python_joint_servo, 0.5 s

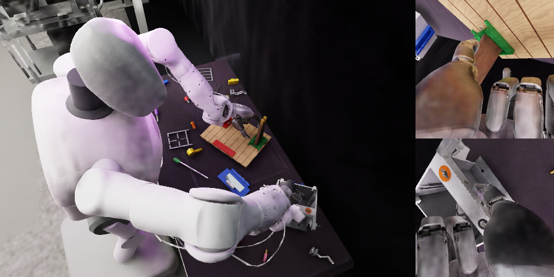R joints 135 -41 -84 92 -136 -17 -11, 522 -369 135, 54 -45 -71, -64 -77 1, 24, tips -49 -78 195, -47 -111 196, -27 -77 97, -7 -80 91, 11 -88 81. L joints 103 -10 -50 75 -26 -41 -21, 570 9 84, 22 -46 -86, 89 45 -1, 63, tips -56 59 196, -56 133 197, -27 77 97, -6 80 92, 12 87 83. Camera 120 -559 1063, 22 52 -83, 92 -40 -1
right.servo_j([2.365, -0.710, -1.467, 1.610, -2.370, -0.304, -0.192])
right.gripper.move(0.024)
right.move_thumb(-0.049, -0.078, 0.195)
right.move_index(-0.047, -0.111, 0.196)
right.move_middle(-0.027, -0.077, 0.097)
right.move_ring(-0.007, -0.080, 0.091)
right.move_little(0.011, -0.088, 0.081)
left.servo_j([1.790, -0.176, -0.875, 1.304, -0.456, -0.707, -0.361])
left.gripper.move(0.063)
left.move_thumb(-0.056, 0.059, 0.196)
left.move_index(-0.056, 0.133, 0.197)
left.move_middle(-0.027, 0.077, 0.097)
left.move_ring(-0.006, 0.080, 0.092)
left.move_little(0.012, 0.087, 0.083)

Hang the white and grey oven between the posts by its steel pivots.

right.servo_j([2.420, -0.574, -1.326, 1.726, -1.892, 0.140, -0.150])
right.gripper.move(0.000)
left.servo_j([2.020, -0.291, -0.818, 1.378, -0.328, -0.281, -0.427])
left.gripper.move(0.066)
left.move_thumb(-0.056, 0.060, 0.196)
left.move_index(-0.055, 0.132, 0.197)
